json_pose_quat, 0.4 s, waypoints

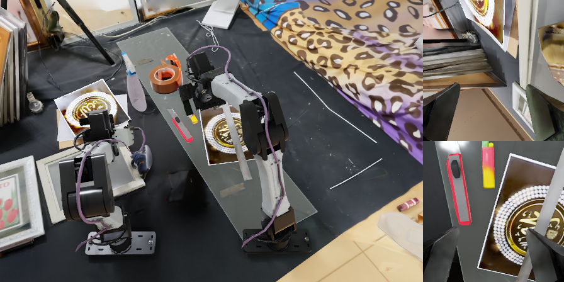R 439 -9 122, 50 21 -84, 38 -93 0, 86. L 327 370 122, 71 39 -59, -61 -9 -78, 87. Camera -415 -24 1040, 61 -1 -79, -2 -100 0
{"right": {"position": [0.439, -0.009, 0.122], "rotation": [0.056, -0.941, -0.184, -0.279], "gripper": 0.086}, "left": {"position": [0.327, 0.370, 0.122], "rotation": [0.411, -0.713, 0.537, -0.185], "gripper": 0.087}}

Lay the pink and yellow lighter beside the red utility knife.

{"right": {"position": [0.441, -0.008, 0.121], "rotation": [0.057, -0.940, -0.184, -0.280], "gripper": 0.087}, "left": {"position": [0.327, 0.370, 0.121]}}
